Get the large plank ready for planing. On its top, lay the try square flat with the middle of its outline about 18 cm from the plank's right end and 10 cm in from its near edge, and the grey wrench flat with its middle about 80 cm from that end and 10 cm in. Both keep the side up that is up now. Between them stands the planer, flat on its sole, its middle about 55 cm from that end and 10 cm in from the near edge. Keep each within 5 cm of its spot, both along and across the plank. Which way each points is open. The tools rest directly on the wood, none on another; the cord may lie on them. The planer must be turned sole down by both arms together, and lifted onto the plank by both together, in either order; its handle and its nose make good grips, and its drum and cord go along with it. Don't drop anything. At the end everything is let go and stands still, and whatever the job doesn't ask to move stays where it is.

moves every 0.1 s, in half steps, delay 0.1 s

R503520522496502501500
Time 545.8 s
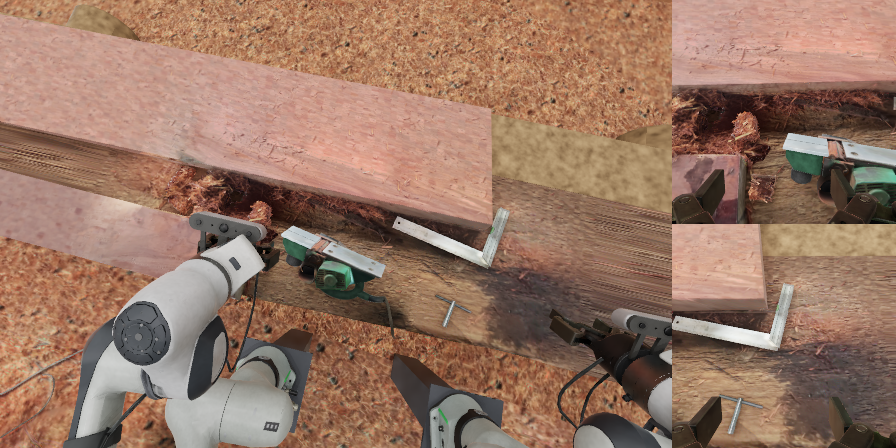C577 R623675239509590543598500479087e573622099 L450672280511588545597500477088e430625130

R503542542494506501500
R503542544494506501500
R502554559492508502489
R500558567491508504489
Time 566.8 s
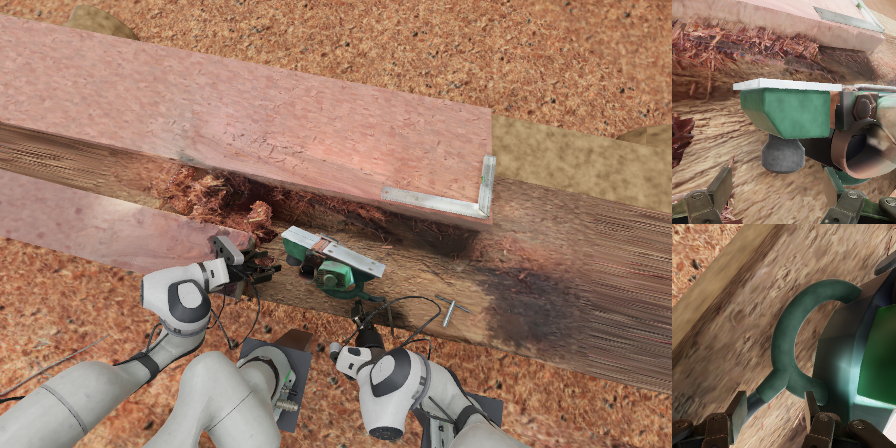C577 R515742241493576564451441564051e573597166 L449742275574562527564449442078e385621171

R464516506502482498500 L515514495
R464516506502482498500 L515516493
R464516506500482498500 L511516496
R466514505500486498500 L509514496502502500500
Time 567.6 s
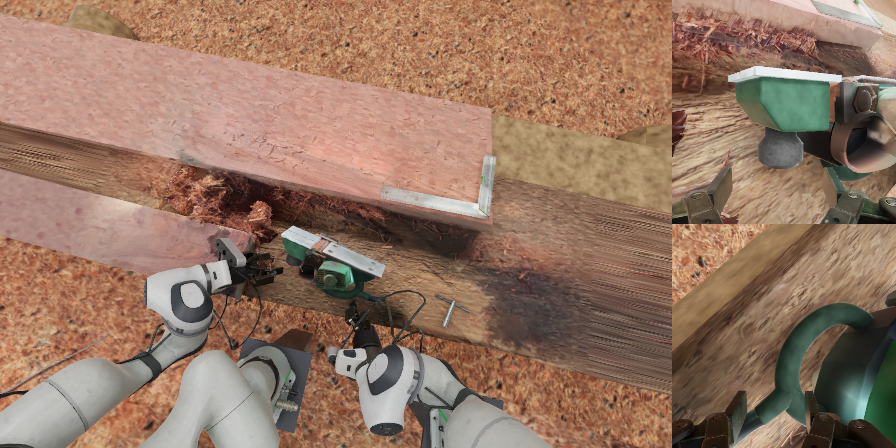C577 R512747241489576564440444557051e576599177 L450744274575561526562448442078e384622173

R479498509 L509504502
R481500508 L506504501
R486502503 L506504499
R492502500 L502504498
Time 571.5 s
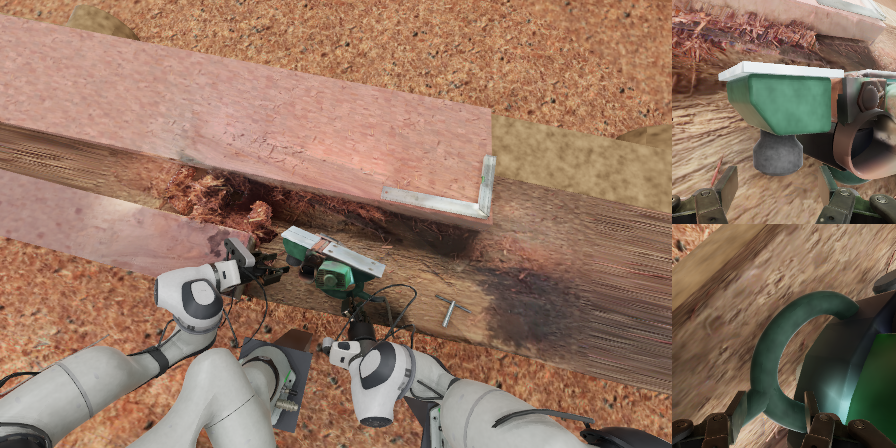C577 R510747248492571570441440554051e577602187 L454747274574563525563451440068e382622180

R492550502492504490500 L529506522
R489550504490504490500 L532514524495496497500
R487550507490504490500 L533520528497494497500
R488548511490504490500 L531522528497492497500
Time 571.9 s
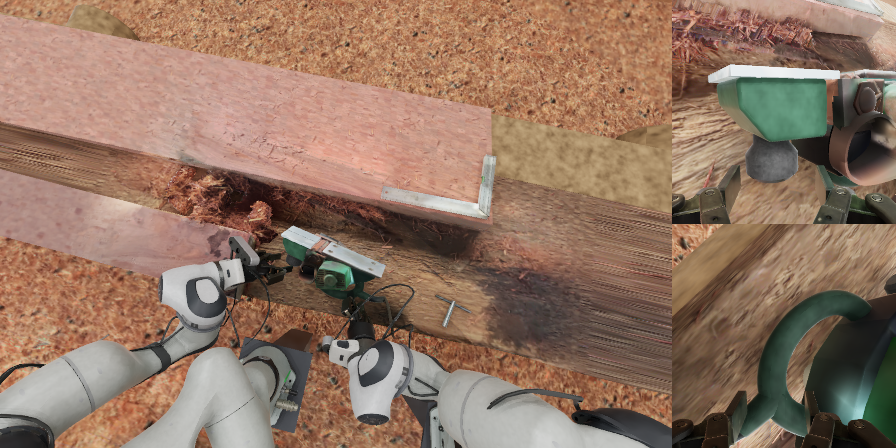C577 R511750248494572569441442556051e578604191 L457748275574564523562451439066e381623183

R490546512492502490500 L531520530499492494500
R491540508492502491500 L525512529499492494500
R491538508494502491500 L523512530500492492500
R492534510494500493500 L519510531500492492500
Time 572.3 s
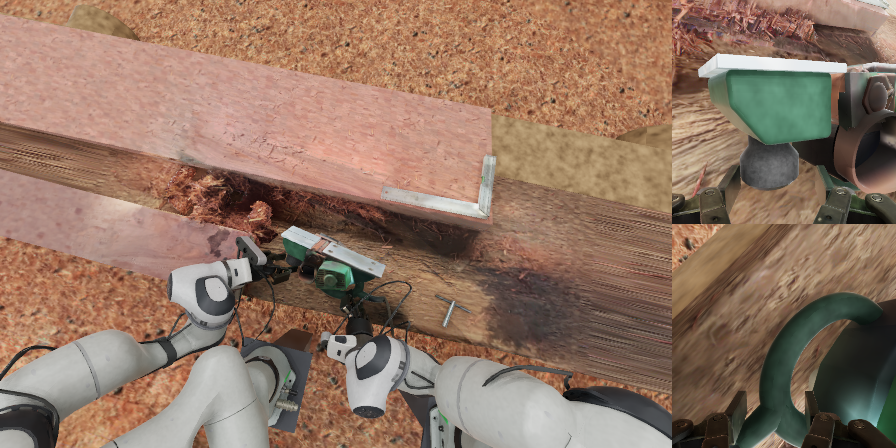C577 R510753249496574568441443558051e578607197 L461751275573565522562451439066e379625189

R492532510496500493500 L518512529501492494500
R492534512496498493500 L518512529501492494500
R492534512496498493500 L520514528501492494500
R490534512496498493500 L522514526501494494500
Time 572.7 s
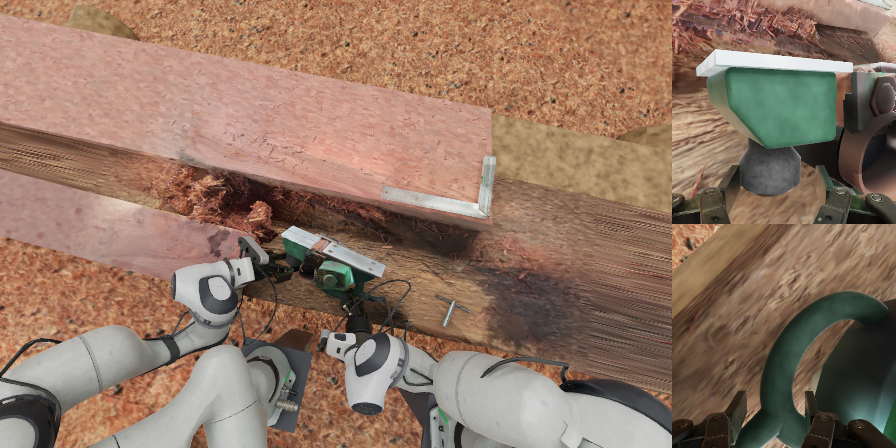C577 R511754250497574567442444559051e578608199 L462753276573564523562450440066e377627191

R490532510496498493500 L520510524501494494500
R490530508496496493500 L518508525501494494500
R491528506496496493500 L513504524501494494500
R491526506496496493500 L513502522501494494500
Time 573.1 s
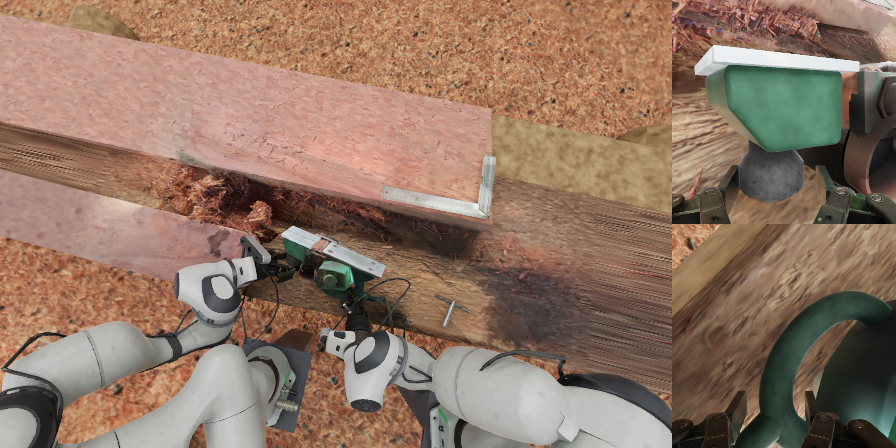C577 R510755251497574567442444559051e578609201 L463754276573564523562450440066e376628193

R491524506499498494500 L510502520501494496500
R491524506499498494500 L510502520501494496500
R492524502497498495500 L510502520501496496500
R493524497495498497500 L507502515
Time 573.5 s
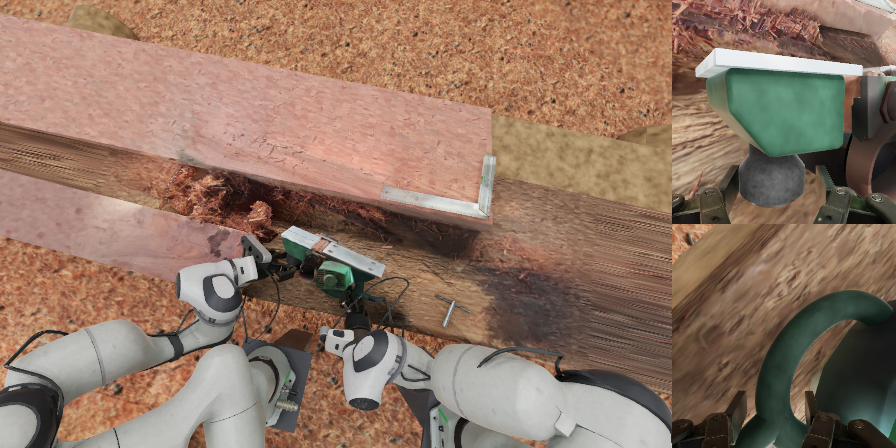C577 R510756252498574568440445558051e578610202 L463754277573564524563449441066e375629194

R497518495 L502500510
R499510496 L499500504
hold
R502494500 L495500497
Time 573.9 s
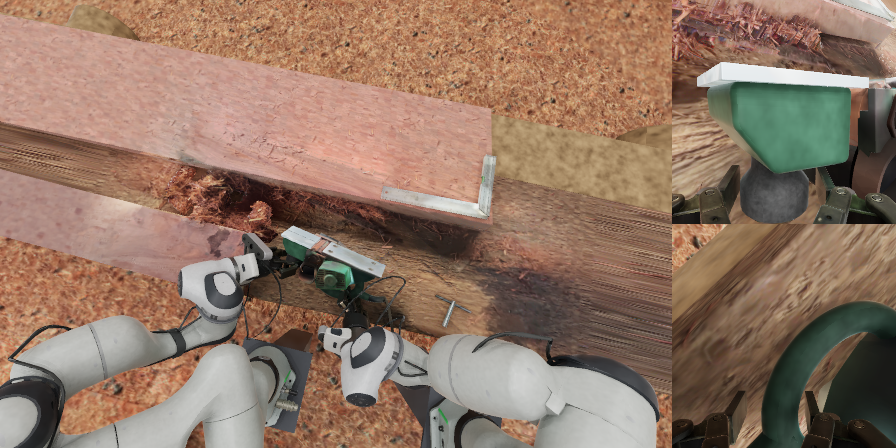C577 R509759252498576566439447559051e578612206 L465754279575562525562448442066e373632196

R502492502 L495500497
R502492502 L495500497
R502492502 L495500497
R502492502 L497500497
R502492502 L497500497
R502492500 L497500495
R502492500 L497500495
R502492500 L497500495
R502494498 L497500495
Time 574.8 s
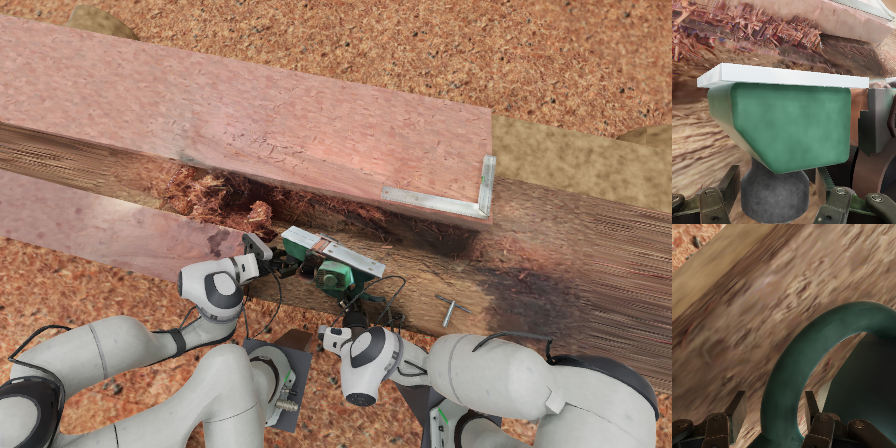C577 R509759252498575566439447559051e578612206 L465754279575562525562448441066e373632196

R501496496 L497500495
R503500493 L497500495
R502502491 L497500495
R504502491 L499502494
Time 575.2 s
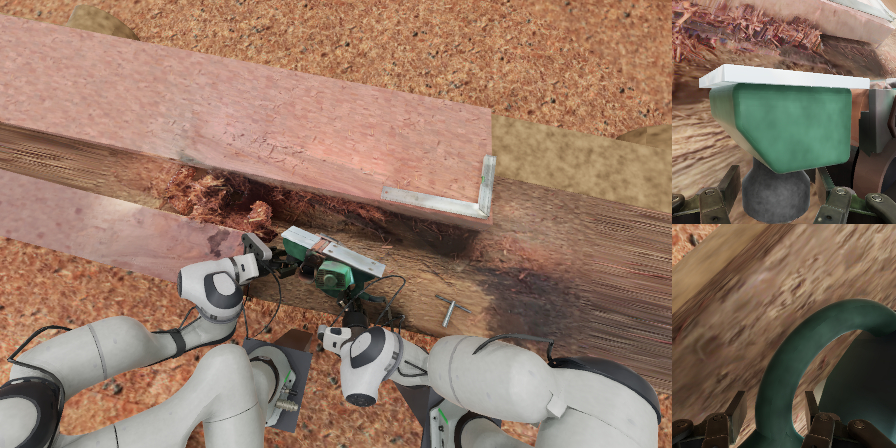C577 R509758252498575566439446559051e578612205 L464754279574562525563449441066e373632195

R503502493 L501502494
R503502495 L501502494
R502500498
hold
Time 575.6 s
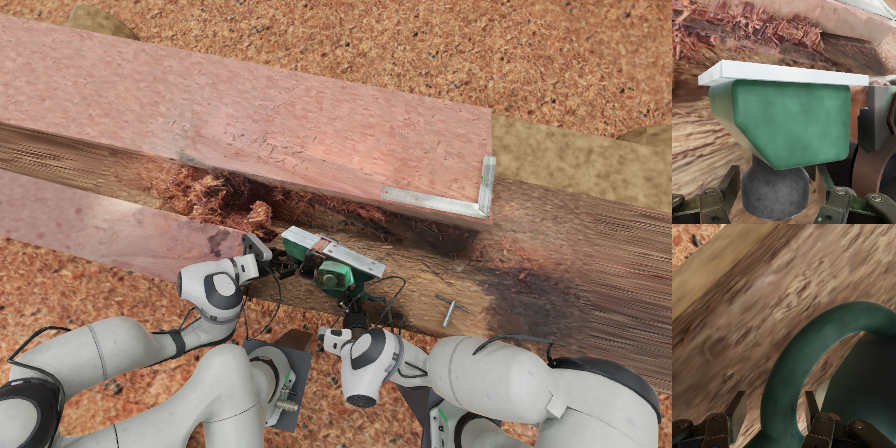C577 R509759251498575566439447559051e578612205 L464754279574563525563449441066e374631195

hold
hold
hold
hold
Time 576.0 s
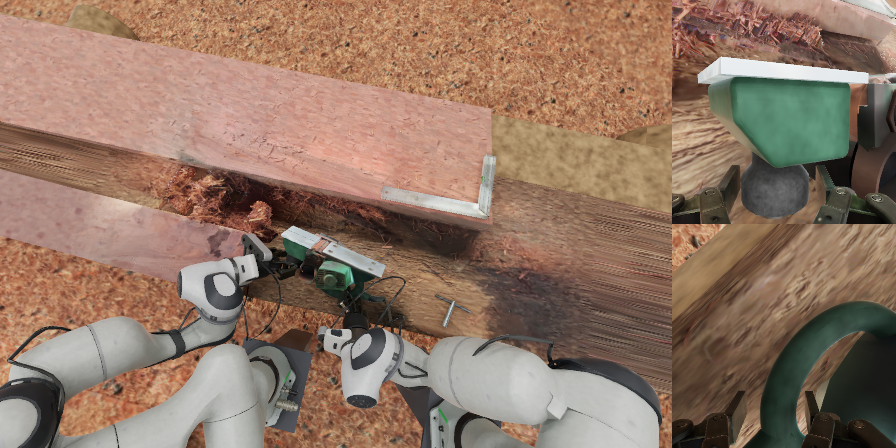C577 R509758251498575566439446559051e578612205 L464755278574563525563449441066e374631195

R501502504 L503502503
R500504508 L503504505
R500504508500500500460 L503504505500500498460
R500504508500500500460 L503504505500500498460
R500504508500500500460 L503504505500500498460
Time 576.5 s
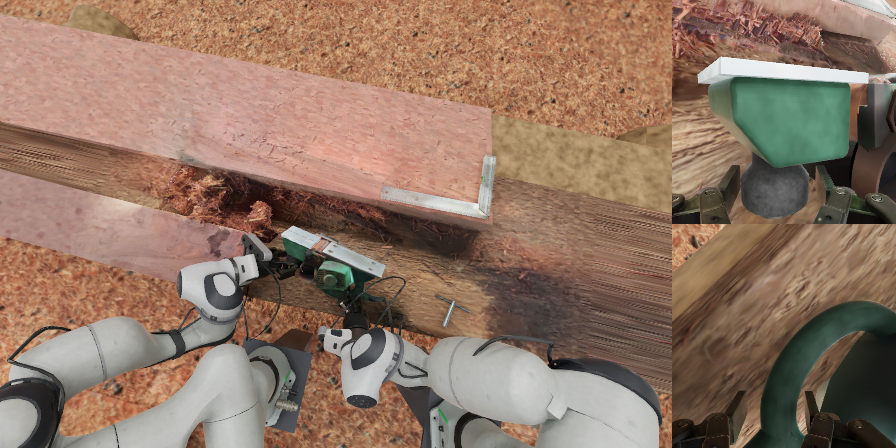C577 R509758252498575566439446559043e578612205 L464755279574563525563449441060e374631195

R501508504498500498464 L507504503500500498460
R504512501498500498471 L507504503500500498460
R504512501498500498471 L507504503500500498460
R504512501498500498471 L507504503
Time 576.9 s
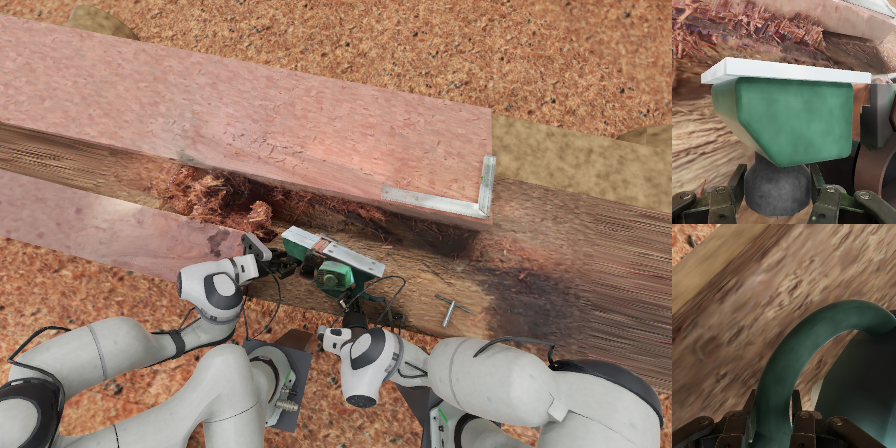C577 R509757252498574567440446558029e578611204 L464755279574563525563449442055e374631195

R504512501 L507502503
R504512501 L507502503
R502512502 L507502503
R502512502 L507502503
R502510502 L507502505
R502508502494500499490 L507500505498500498490
R504506501492500500490 L507498505494500501490
R505502503490500500490 L508498507492500502490
R505500503488500501490 L508496507490500502490
R505498503488500501490 L508494507488500503490
R503496503488500501490 L508492509486500503490
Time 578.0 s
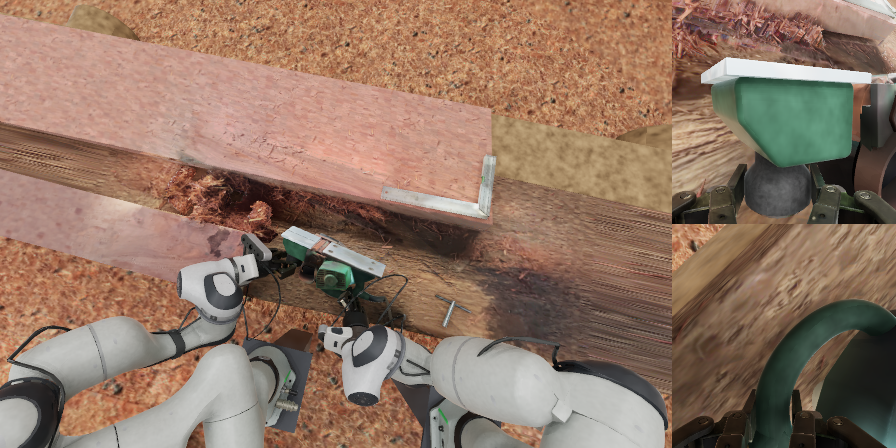C577 R509758252496576565440446560029e579611204 L464755279574563525563449442055e374630196

R503492503488500501490 L508490509484500503490
R503492503490502500490 L508490509486500503490
R503492503492502500490 L508490509488500503490
R500494502496502499490 L506492509490498502490
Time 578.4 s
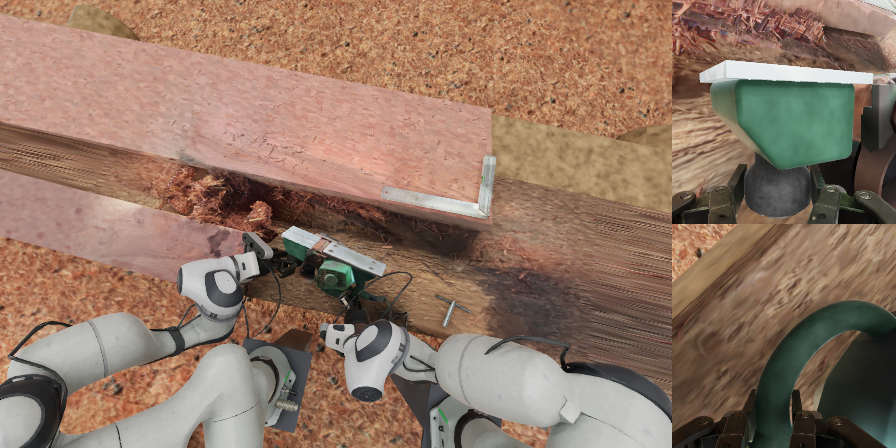C577 R509757253495579562441448561029e580610204 L464755279573565522563448442055e376628197

R500494502 L506492509492498500490
R500494502 L506492509492498500490
R500494502 L506492509492498500490
R500494502 L506492509492498500490
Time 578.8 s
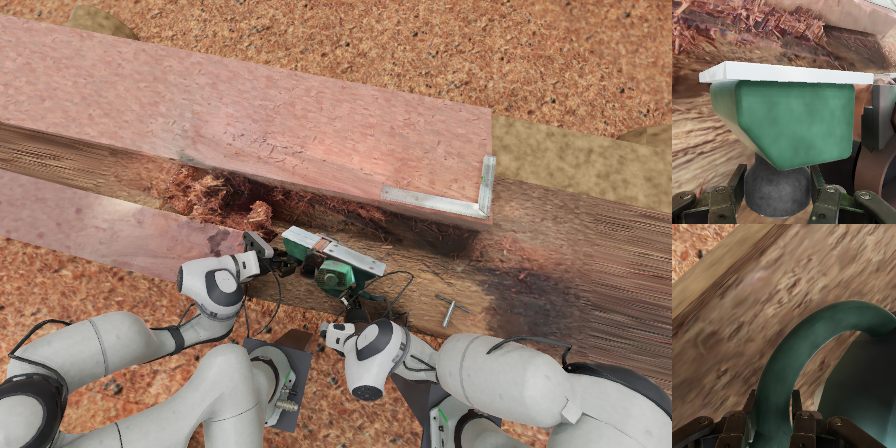C577 R509757253495579561441448562029e580610204 L464755279573565521563448443055e376628198

R500494502 L506492509492498500490
R500494502 L506492509492496500490
R500494502 L506492509492496500490
R500494502 L506492507492498500490
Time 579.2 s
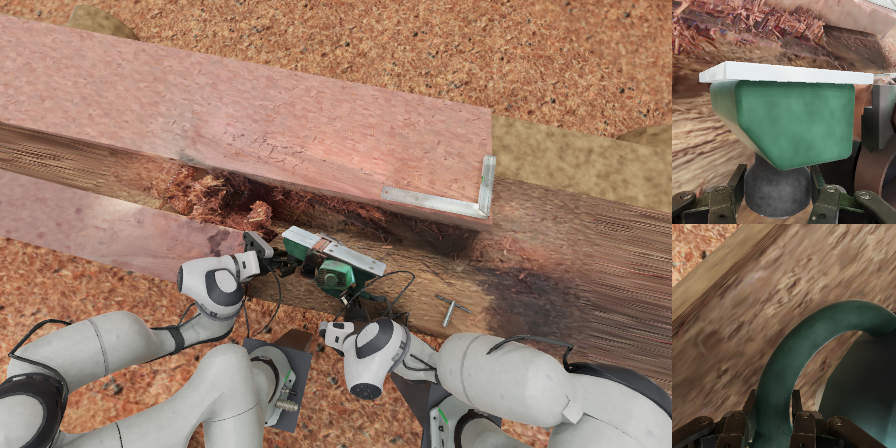C577 R509757253496580560441450563029e581610204 L464755279573565521563448443055e376628198

R500494502 L506492509492498500490
R500494502 L506492507492498500490
R498494500500500500490 L506490507492498500490
R498492500 L504490507490498502490
R495488497495502503490 L503486505486498503490
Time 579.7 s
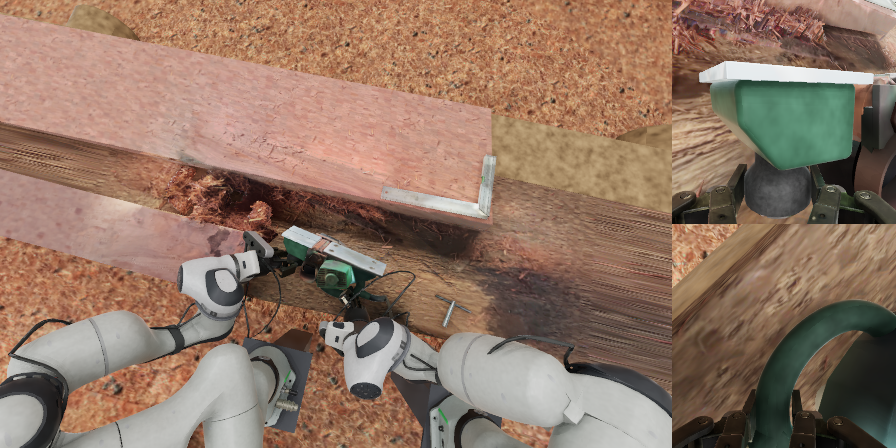C577 R509757253496580560441450563029e581610203 L464755279573565521563448443055e377627198

R493484495491502504490 L501484504482500504490
R487478488487502505490 L498480500479500507490
R484474485483502508490 L493478495475502507490
R479470478481502508490 L490476490473502508490
